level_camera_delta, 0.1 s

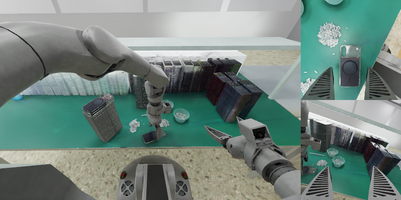R 298 396 331, 3 40 92, 95 -30 10, 119. L 25 638 473, 0 100 -1, 41 -1 -91, 100. Base. Camera 688, 0 63 78, 100 0 0

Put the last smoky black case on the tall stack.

R500500500 L500503499500500500501 B500500500
